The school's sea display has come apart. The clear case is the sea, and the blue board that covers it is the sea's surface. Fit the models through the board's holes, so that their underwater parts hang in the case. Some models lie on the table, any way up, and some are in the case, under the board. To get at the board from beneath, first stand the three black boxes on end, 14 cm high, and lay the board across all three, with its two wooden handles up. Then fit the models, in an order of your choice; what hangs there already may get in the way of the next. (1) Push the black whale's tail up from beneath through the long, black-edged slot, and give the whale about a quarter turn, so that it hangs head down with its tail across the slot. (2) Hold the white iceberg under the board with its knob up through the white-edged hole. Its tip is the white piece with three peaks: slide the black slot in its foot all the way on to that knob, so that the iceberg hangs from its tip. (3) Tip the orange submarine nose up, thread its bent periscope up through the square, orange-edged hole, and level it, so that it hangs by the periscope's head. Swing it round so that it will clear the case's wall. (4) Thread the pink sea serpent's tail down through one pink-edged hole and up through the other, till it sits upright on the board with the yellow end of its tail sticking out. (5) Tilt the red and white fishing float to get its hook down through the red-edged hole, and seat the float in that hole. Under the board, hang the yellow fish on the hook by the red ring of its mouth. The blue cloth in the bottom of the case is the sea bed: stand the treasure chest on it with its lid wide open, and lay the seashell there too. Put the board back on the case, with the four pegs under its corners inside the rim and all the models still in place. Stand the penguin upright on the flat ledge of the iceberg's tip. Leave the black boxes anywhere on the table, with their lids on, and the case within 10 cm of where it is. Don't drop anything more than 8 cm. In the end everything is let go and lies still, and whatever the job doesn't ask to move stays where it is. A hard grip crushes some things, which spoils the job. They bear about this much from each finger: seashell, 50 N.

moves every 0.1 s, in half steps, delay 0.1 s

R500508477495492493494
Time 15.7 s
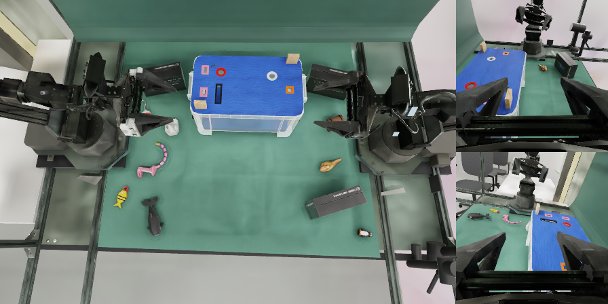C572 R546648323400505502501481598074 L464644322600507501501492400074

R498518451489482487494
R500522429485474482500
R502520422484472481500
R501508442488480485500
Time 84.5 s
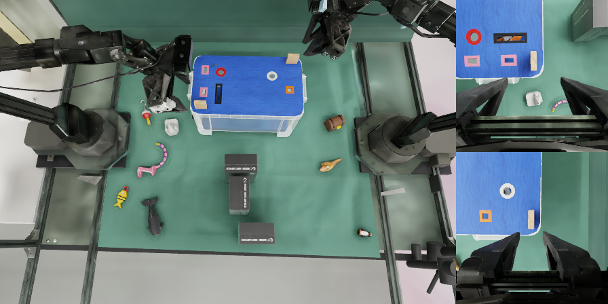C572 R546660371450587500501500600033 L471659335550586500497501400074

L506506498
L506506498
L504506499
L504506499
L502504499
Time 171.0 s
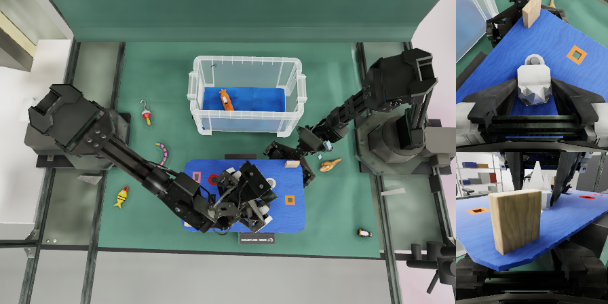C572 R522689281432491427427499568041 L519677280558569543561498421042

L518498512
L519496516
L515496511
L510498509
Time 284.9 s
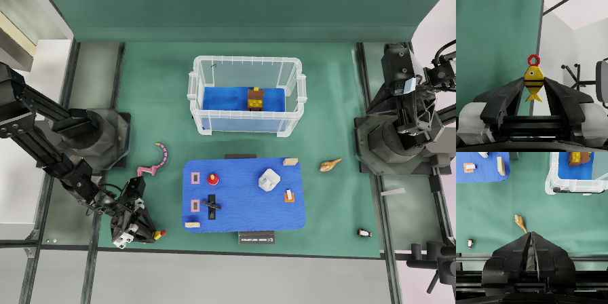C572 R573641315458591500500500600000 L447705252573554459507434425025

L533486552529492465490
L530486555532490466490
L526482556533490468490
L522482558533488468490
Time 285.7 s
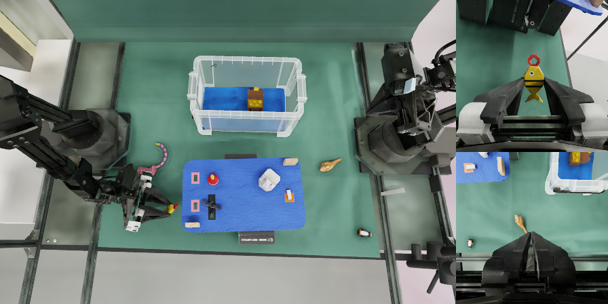C572 R573641315458591500500500600000 L456700272594533489499470405025

L506482536523492482490
L501484532522494485490
L501482532525494486490
L501484532525494486490
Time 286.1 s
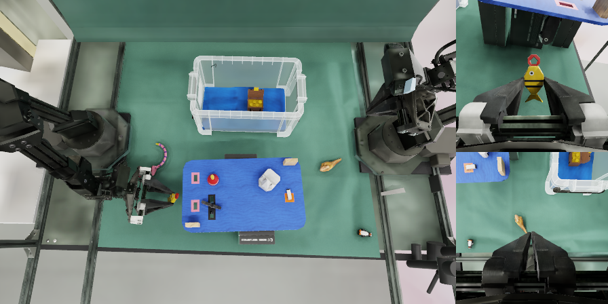C572 R573641315458591500500500600000 L457697277596527496501482402025

L500486523517494489490
L500488522515496490490
L497490520514496492490
L497490520514496492490
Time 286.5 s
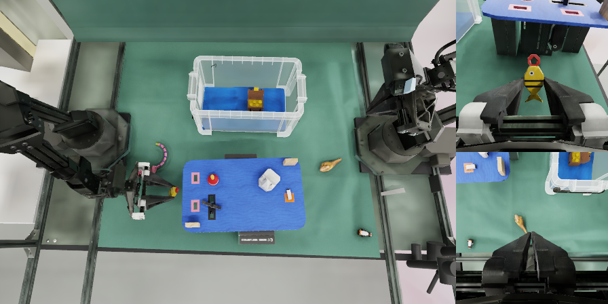C572 R573641315458591500500500600000 L458695281597522502504492400025

L498488518514496492490
L498488518516496492490
L498490516513496490490
L498492511509498495490
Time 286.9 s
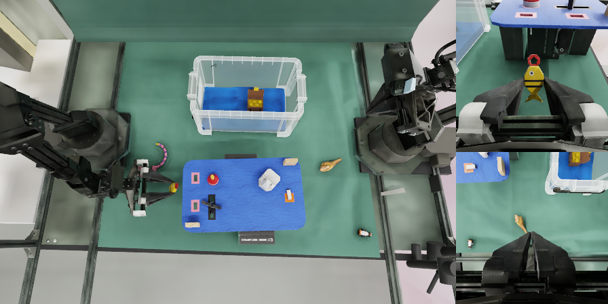C572 R573641315458591500500500600000 L458694283598519506506498400025

L498494505505500496490
L497496503
L497496503
L497496503
L499496503
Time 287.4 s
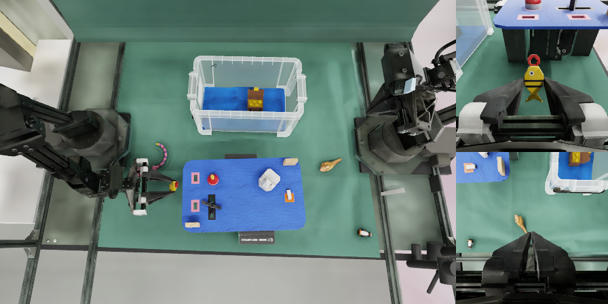C572 R573641315458591500500500600000 L458694283598518506506499400025

hold
hold
hold
hold
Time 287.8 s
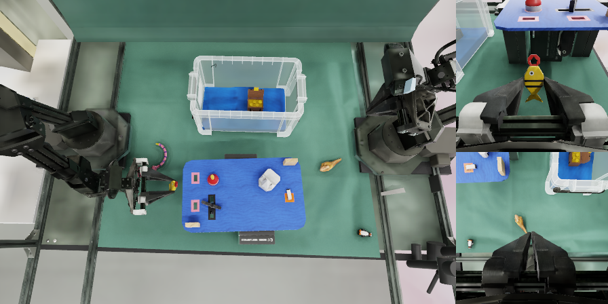C572 R573641315458591500500500600000 L458694283598517506506500400025

hold
L512500498500498500490
L521500494500494500490
L544498498498494501490
L562498500
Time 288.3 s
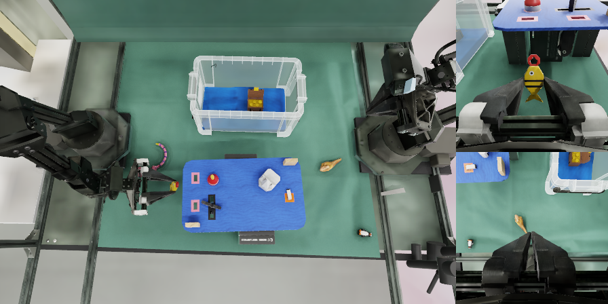C572 R573641315458591500500500600000 L460694283598517507507501400025

L548496503
L546498502
L544498496
L547496499
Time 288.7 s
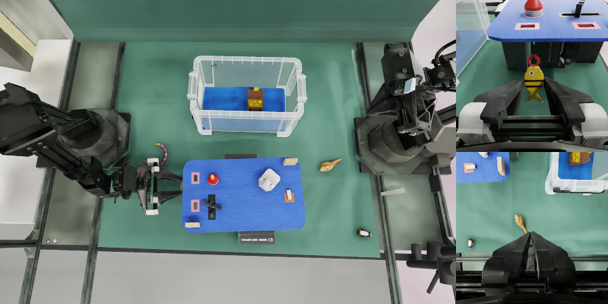C572 R573641315458591500500500600000 L468694284598518508508500400025

L537496501
L530494499
L528496500
L528494500
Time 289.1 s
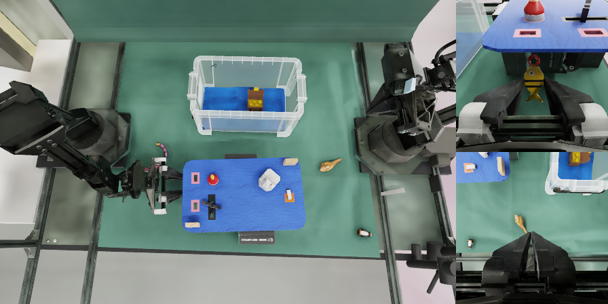C572 R573641315458591500500500600000 L472694284598518508508500400025

L528494500
L528494500
L528494500
L526492501
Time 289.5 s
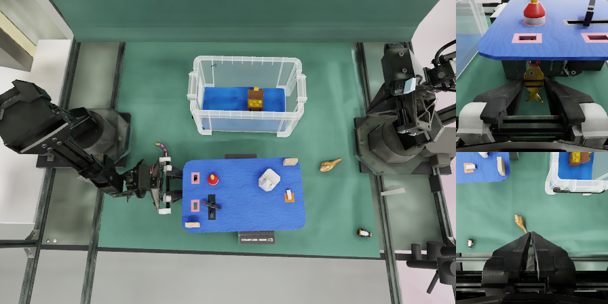C572 R573641315458591500500500600000 L475694285598518508508500400025

L519494499
L515494499
L512494498
L510492498
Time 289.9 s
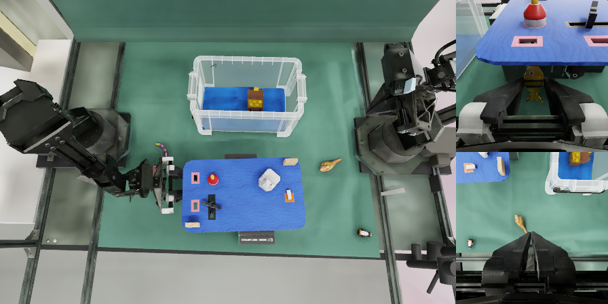C572 R573641315458591500500500600000 L476694285598518508508501400025

L510492498
L510492498
L508494499
L506494500
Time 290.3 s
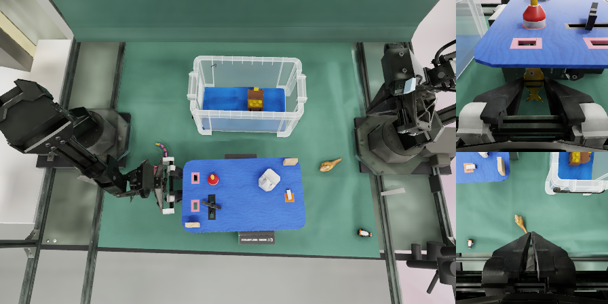C572 R573641315458591500500500600000 L477694285598518508508500400025

L504496499
hold
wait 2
L511500500
L522500500503500501490
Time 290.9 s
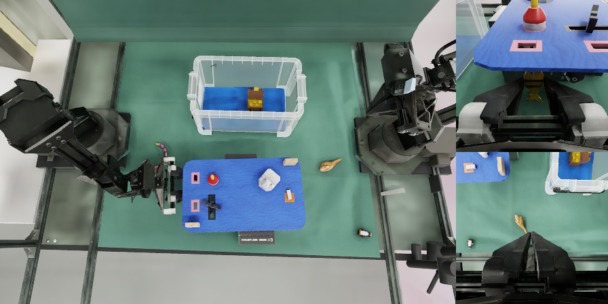C572 R573641315458591500500500600000 L478694284598518508508500400025

L522506502
L518508502
L513512499
L510514498
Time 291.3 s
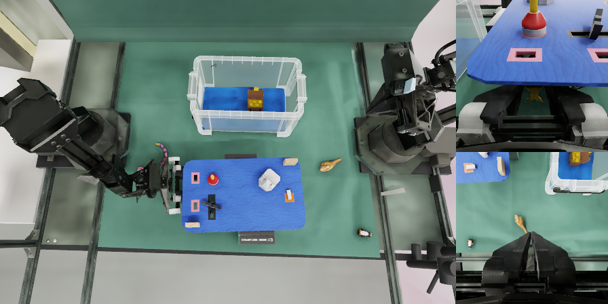C572 R573641315458591500500500600000 L482694285598518509509501400025

L508514499
L509514501
L509512501499500496490
L507510502498500490490
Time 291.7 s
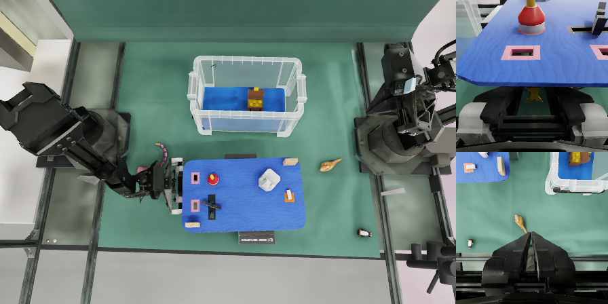C572 R573641315458591500500500600000 L483696285598517508508501400025

L505510502501500485490
L504508500501500480490
L506506500502500478490
L504506500502500478490
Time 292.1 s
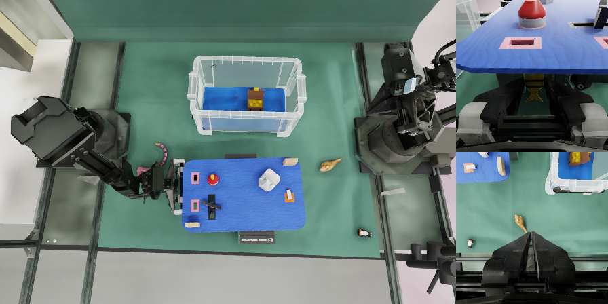C572 R573641315458591500500500600000 L484697285599507508508500400025

L503504503501498487490
L501502502500500494490
L499504503
L499504503
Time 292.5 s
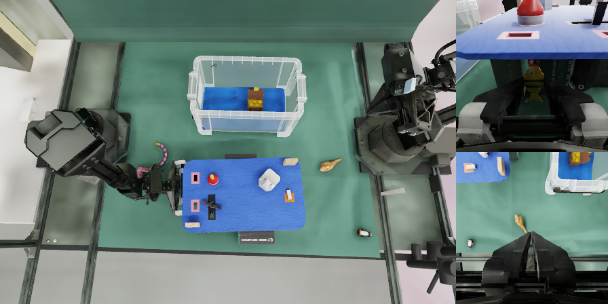C572 R573641315458591500500500600000 L485697285600501508508501400025

L499504503
L499502503
hold
hold
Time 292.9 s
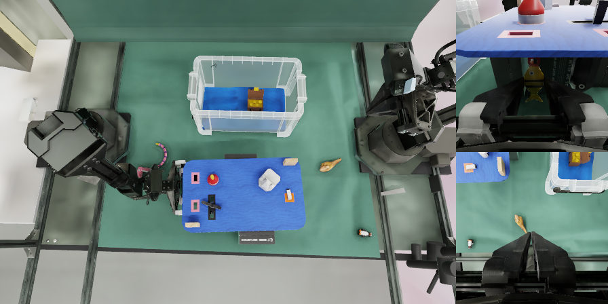C572 R573641315458591500500500600000 L485697285600501508508500400025

L499502503
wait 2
L499500503500498500514
L498500501500500500512
L498502501500500500510
hold
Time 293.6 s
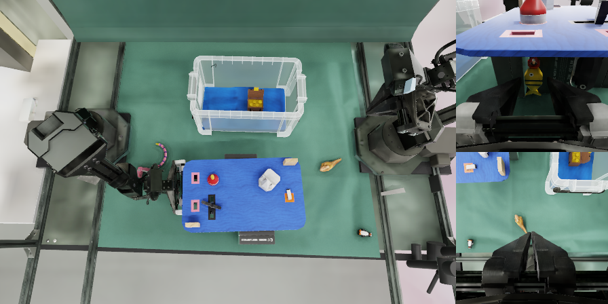C572 R573641315458591500500500600000 L485697285600500509509500400036

hold
hold
hold
hold
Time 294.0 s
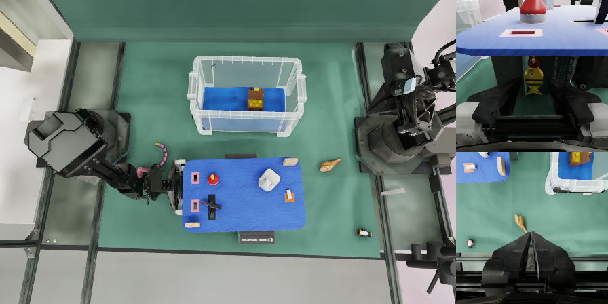C572 R573641315458591500500500600000 L485697285600500509509500400036

L481500496
L464500497
L445500491
L436500488
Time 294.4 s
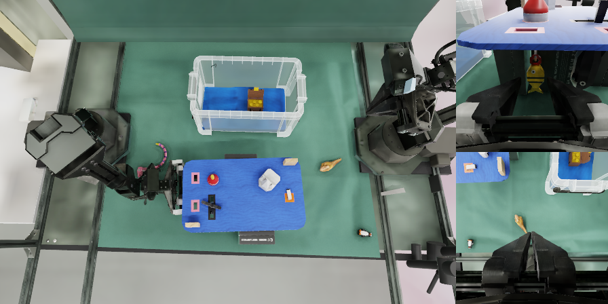C572 R573641315458591500500500600000 L480698285600500509509499400036

L454500492
L460500496
L461498500
L458498497
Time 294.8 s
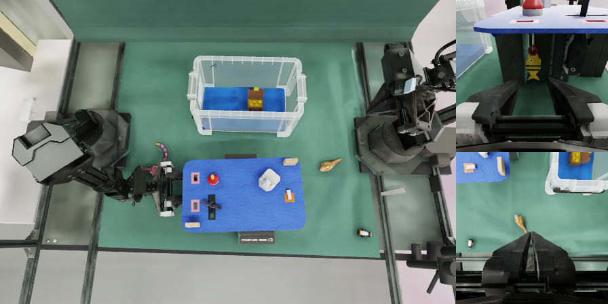C572 R573641315458591500500500600000 L473698284600500509509499400036

L468498495
L474498499
L477500500
L476498499
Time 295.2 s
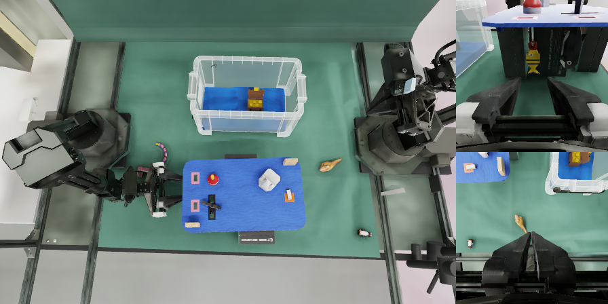C572 R573641315458591500500500600000 L468698283600500509509499400036

L478498498
L478500500
L477500500
L480500499
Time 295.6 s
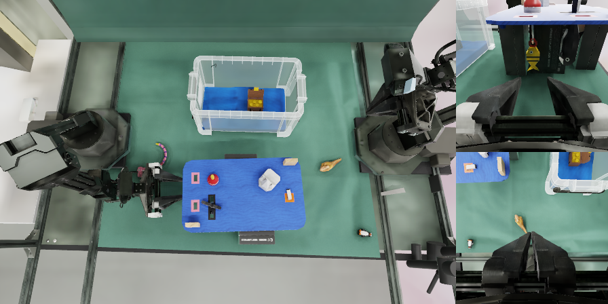C572 R573641315458591500500500600000 L465698283600500509509499400036

L487498501
L493498503
L495500504
L495500504
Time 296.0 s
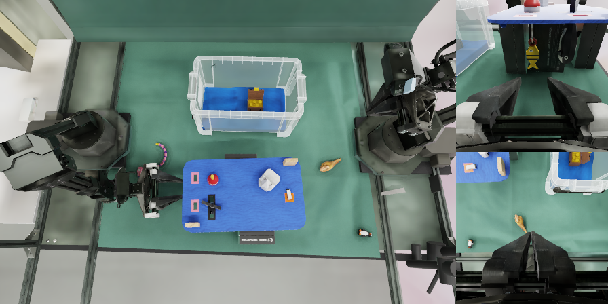C572 R573641315458591500500500600000 L464698283600500509509499400036

L495498504
hold
hold
hold
